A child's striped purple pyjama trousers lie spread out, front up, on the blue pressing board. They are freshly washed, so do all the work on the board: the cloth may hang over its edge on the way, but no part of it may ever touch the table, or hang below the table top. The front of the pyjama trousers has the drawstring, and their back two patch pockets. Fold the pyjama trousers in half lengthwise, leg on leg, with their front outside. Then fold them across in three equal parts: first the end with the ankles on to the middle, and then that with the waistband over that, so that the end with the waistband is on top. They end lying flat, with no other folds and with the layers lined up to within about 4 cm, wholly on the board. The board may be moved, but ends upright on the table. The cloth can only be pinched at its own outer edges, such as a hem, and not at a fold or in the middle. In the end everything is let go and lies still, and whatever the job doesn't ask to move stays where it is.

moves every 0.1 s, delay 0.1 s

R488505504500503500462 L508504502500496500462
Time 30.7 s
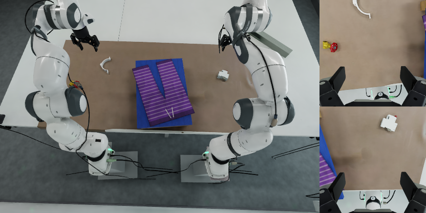C566 R605704425502600496600498496088e602659312 L395712430502599489599496486088e398662320

R476510509500505500462 L517509504500492500462
R464515513500508500463 L526513506500487500464
R456519517500509501478 L533517508500484500481
R454521519500510501493 L536519508500483499500
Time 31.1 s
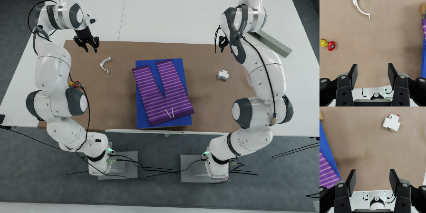C566 R599707427502600496600498492054e601660314 L398713431502599489600497493051e398662321

R466515515500508502500 L527514505500487499500
R467513516500508502500 L526514505501487499500
R465512517501509502500 L527514505501485499500
R459513519501511502500 L531515505501483499500
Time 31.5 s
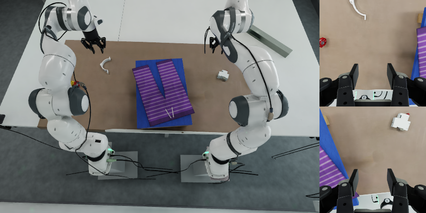C566 R589713431502600495599497485050e599661318 L406718433503599489600498507050e400663323

R466509516501508502500 L525512503501487498500
R464511517501509502500 L526513504501486498500
R463512518501510502500 L528515505501484498500
R458514520501511502500 L532517505500482499500
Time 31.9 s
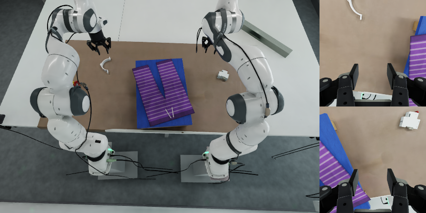C566 R579717434501600495597498476050e597662322 L413721434504599489598498520050e401663323

R454516521500512502500 L535518506500481499500
R452517522500512502500 L536519506500480499500
R454517521500512502500 L534518506500481499500
R455517522500512502500 L533518506500480499500
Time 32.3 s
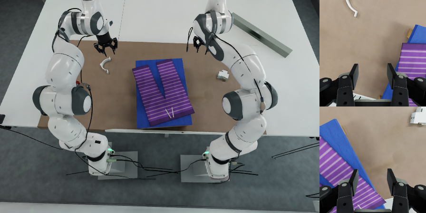C566 R567722438501600494594498466050e594665327 L422726436505599490593499537050e402663325

R455516521500513503500 L533518506500479498500
R458514520500512503500 L530516505501481498500
R457515520501512503500 L531517505501480498500
R456515521501513502500 L531517505500479499500
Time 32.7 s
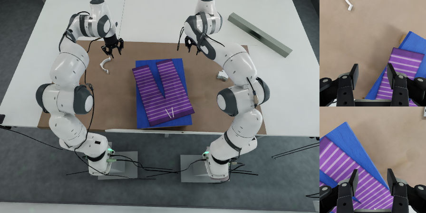C566 R555728443499600494590498456050e590669334 L431731438507599491584499554050e404664327

R461513518500512502500 L528515503500481499500
R459514518500513502500 L529516504500480499500
R458516519500514503500 L531517505500478498500
R464513517500511503500 L526515504500481498500
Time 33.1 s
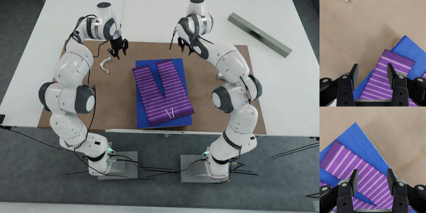C566 R544733447498600494584498446050e586673340 L439736440508599493572500569050e405665329

R462515518500512503500 L527516504500480498500
R460516519500514503500 L529517504500477499500
R467511516501511502500 L523513502500482499500
R465513516501512502500 L525515502500481499500
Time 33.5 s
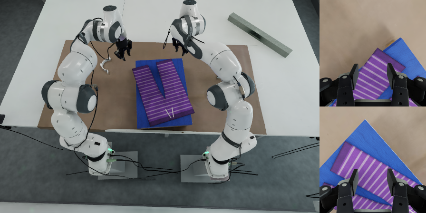C566 R535738450497600494577498436050e582678345 L446740442509599494557500582050e407666330

R463515516501514503500 L525516503500478499500
R461517517500516503500 L527518504500474499500
R460519517500517503500 L528520504500473499500
R462520517500517503500 L527520504500472499500
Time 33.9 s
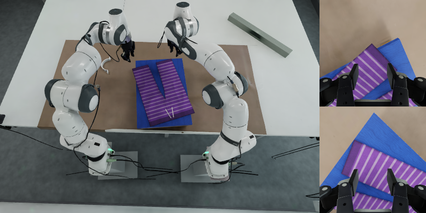C566 R526744453496600494568499427050e578683349 L453745443509599496538500592050e408667332

R464520516500517503500 L525520504500472499500
R467518515500517502500 L522519503500472499500
R470517514501517502500 L520518503500472499500
R473516513501518502500 L517518502500472499500
